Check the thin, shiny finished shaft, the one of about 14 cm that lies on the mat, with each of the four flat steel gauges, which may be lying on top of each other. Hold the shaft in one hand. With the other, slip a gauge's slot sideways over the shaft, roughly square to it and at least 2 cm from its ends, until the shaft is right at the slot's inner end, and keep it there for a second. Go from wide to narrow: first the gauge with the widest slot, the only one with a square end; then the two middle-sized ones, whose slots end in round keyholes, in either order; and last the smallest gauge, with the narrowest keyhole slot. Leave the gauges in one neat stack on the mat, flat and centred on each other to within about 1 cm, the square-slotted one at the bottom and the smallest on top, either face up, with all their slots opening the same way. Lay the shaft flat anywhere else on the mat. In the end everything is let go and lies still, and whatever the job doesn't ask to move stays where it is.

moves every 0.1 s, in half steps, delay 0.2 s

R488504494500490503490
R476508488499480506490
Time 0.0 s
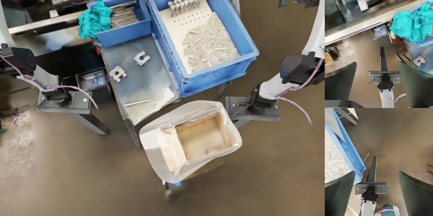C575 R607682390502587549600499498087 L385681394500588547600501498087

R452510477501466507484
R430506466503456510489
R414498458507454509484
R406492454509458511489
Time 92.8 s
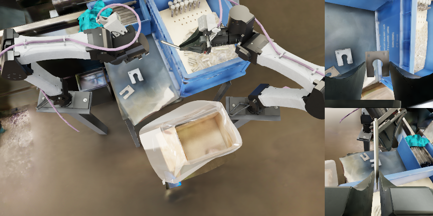C575 R513693354401511491490489599009 L476713363516572568583453530048

L482570496499488528490
L485574494499490528490
L487570493499492528490
L485576497498492530490
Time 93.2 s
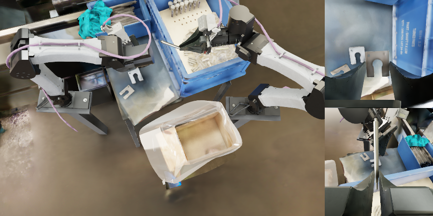C575 R513693354401511491490489599009 L473724358503577564589469534048

L484578499496494531490
L485570504498494530490
L485564507497498528490
L486554511498498524490
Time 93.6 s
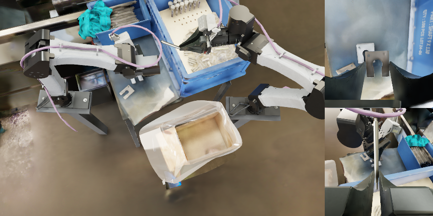C575 R513693354401511491490489599009 L472736355490580560592485536048

L487546515500500523490
L486542518504500518490
L488534520504500512490
L486530521506500511490
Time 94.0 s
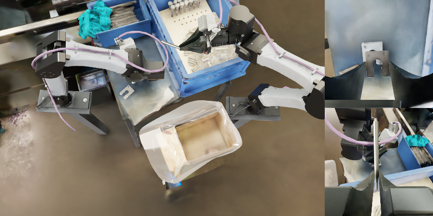C575 R513693354401511491490489599009 L470744353483581556593494536048

L488522520507500509490
L486522521507500512490
L487524523507500512490
L487524523507500512490
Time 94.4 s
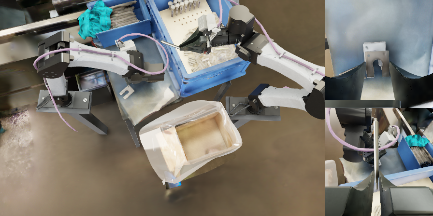C575 R513693354401511491490489599009 L470746353482581556593495536048

L487524523507500515490
L487522523507500515490
L490518523507500512490
L494512522507500509490
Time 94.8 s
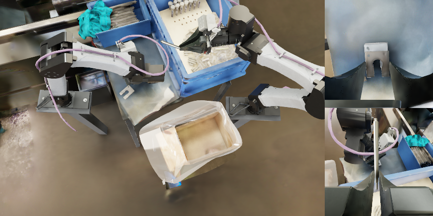C575 R513693354401511491490489599009 L469749353480581555593498536048

L494508522509500508490
L494508522508500507490
L496508524508500507490
L494508525508500507490
L494506522508500507490
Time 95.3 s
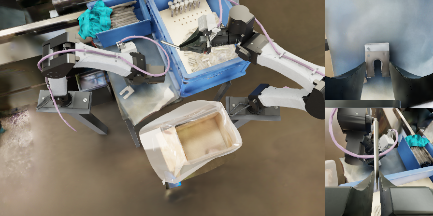C575 R513693354401511491490489599009 L469750353479581555593499536048

L496500518506500505490
L498498514
L503496508
L504496505
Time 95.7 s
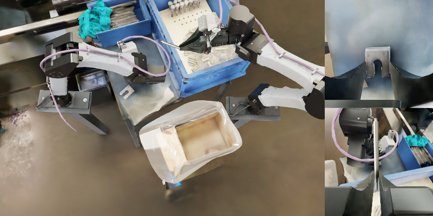C575 R513693354401511491490489599009 L468751355477579557593502536048

L504498502
L506498501
L504498499
L504498499
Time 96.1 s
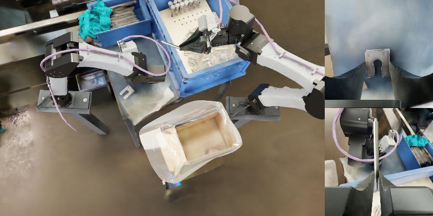C575 R513693354401511491490489599009 L467751355476578558593502536048

L506498501
L506498501
L504496499
L504498499
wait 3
L499500498500500500514
L500498500500500500512
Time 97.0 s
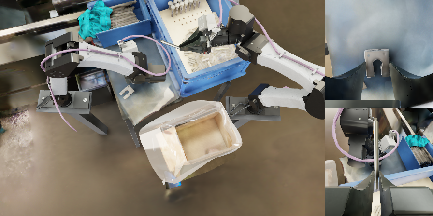C575 R513693354401511491490489599009 L468751355477578558593501536048

L500498500500500500511
hold
L502490499499500496500
L504482499501500492500
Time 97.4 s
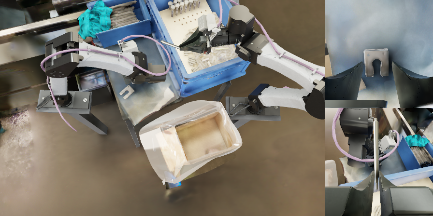C575 R513693354401511491490489599009 L468750355477578558593501536059

L507466499502500486500
L510448500502500480500
L512442499499510483500
L509448495494520489500
L502464486489532499507
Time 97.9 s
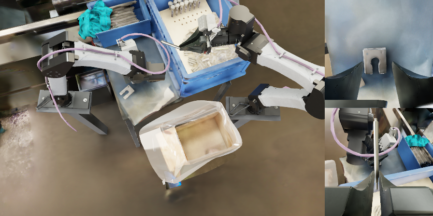C575 R513693354401511491490489599009 L470745356482579559594495535059

L496474478485540504507
L488484469483546508508
L476496463481550512500
L470508458481552515506
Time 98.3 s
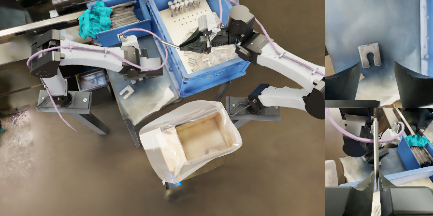C575 R513693354401511491490489599009 L473740354495582557598493519067

L470512455479552516500
L470514455478554514506
L472516454480554513500
L470516455480554513500
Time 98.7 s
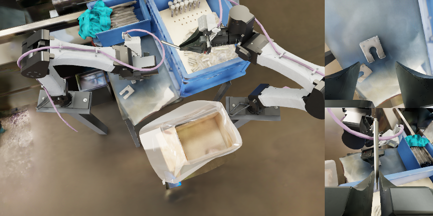C575 R513693354401511491490489599009 L471740350504586551600498497073

L470516455480554513500
L470518455479554512500
L472520454479554512500
L470520455479556512500
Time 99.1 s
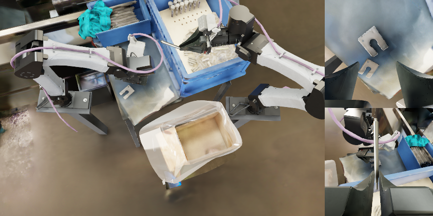C575 R513693354401511491490489599009 L469742345512590542596500472075

L470522455480556510500
L470524458479556509500
L471526462479554509500
L470528468480548510500
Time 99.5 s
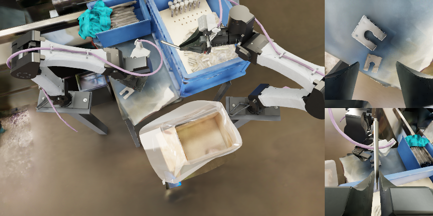C575 R513693354401511491490489599009 L467745340517594530586501448075

L469530473482544509500
L470532478486530505500
L471534482489520506500
L472528484491510505500
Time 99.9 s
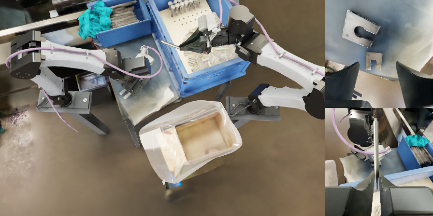C575 R513693354401511491490489599009 L466748338520596520573499432075

L475526487492506506500
L473526488493504508500
L474528490495502509500
L473530488493502511500
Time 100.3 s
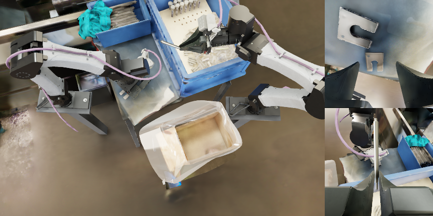C575 R513693354401511491490489599009 L464750337520596518571499429075

L471532489493502513500
L474526490493502511500
L477520490493502508500
L479516489495500506500
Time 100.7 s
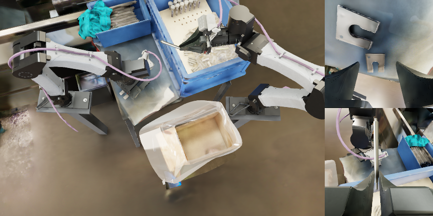C575 R513693354401511491490489599009 L463753337517597518570501429075

L479516489495500506500
L479516489494500505500
L479516489494500505500
L484512489495500504500
L492506493
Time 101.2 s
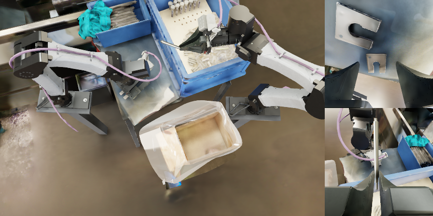C575 R513693354401511491490489599009 L462754336515597516570501429075

L498502497
hold
hold
L504494502500500497500
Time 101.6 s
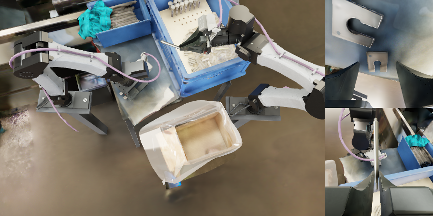C575 R513693354401511491490489599009 L461755336515598515570500429075

L509490505501500494500
L509490505501500494500
L506490505501500494500
L502496503500500497500
L500500503500500500500
L500504503
L500506503501500502500
L498506501
L497506502
L497506502
L497506502
L497506502
L498506501
L498506501
L497506502
L497506502500500503460
L497506502500500503460
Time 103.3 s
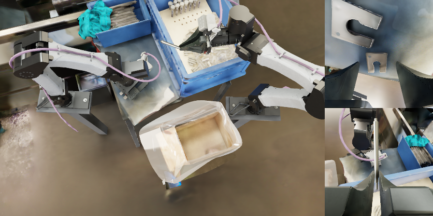C575 R513693354401511491490489599009 L461755336515598515570500429075

L497506500500500503460
L496506498500500503461
L496506498500500503462
L496506498500500503462
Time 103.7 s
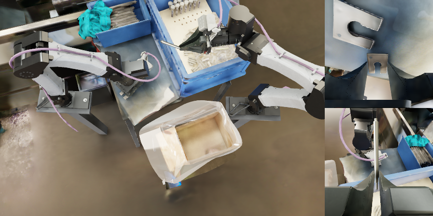C575 R513693354401511491490489599009 L462755336516598516570500429039

L496506498
L496506498
L496506498
L496506498
L496506498
L496506498
L496506498
L496506498
L496506498
L496506498
L496506498
L496506498
L496506498
L500496500499500498490
L504488499501500494490
L511468501502500486490
L517450502504500479490
L525430506500492474490
L534414511499484473490
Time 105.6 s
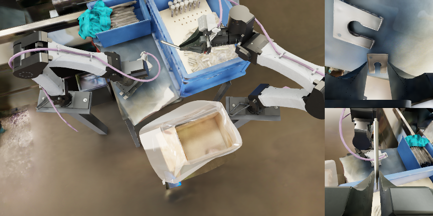C575 R513693354401511491490489599009 L461754336517597516570499429039

L543402522495472471490
L560386535495464464490
L571370546494458459490
L570366547492456458490
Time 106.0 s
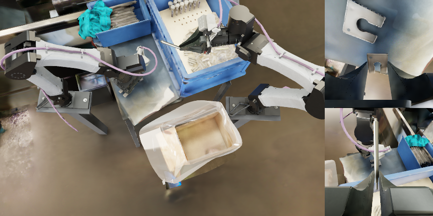C575 R513693354401511491490489599009 L464745339523596516577492437039

L566368550492456458490
L562368550492456458490
L561366552494456459490
L559364553494456459490
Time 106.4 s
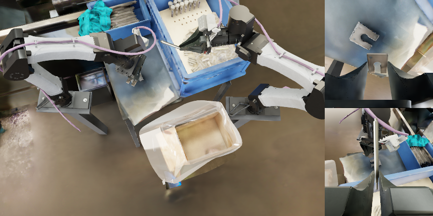C575 R513693354401511491490489599009 L472732347533593519587478456039

L559366553494456459490
L556370555492456461490
L555376554491456462490
L552380553490456465490
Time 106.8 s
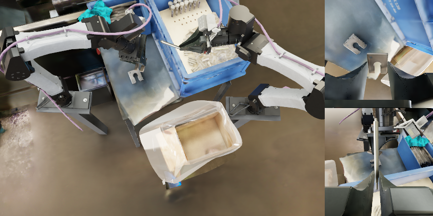C575 R513693354401511491490489599009 L480716356543587524590463476039

L552378551490456465490
L552374551490456465490
L554372547492456463490
L554370544492454463490
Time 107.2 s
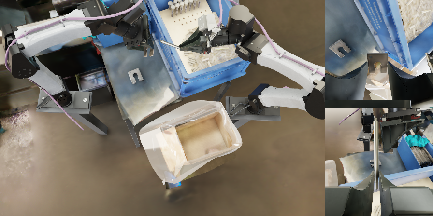C575 R513693354401511491490489599009 L487702364548583529587450498039

L550384519494458466490
L544398498495460468490
L527424486497470477490
L518440484499480483490
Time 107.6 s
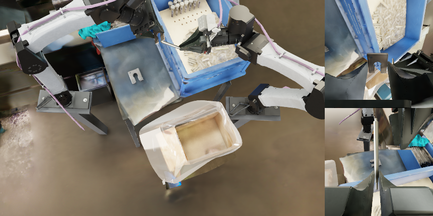C575 R513693354401511491490489599009 L496690369552578535578440517039

L509452488503486488490
L505454494504492489490
L504454495505494491490
L502454499505496491490
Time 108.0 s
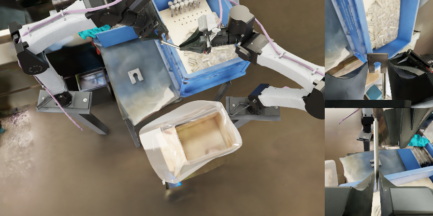C575 R513693354401511491490489599009 L498688366552577537575438524039

L502454499507496489490
L502454499507496489490
L502454499507496489490
L500458500505498491490
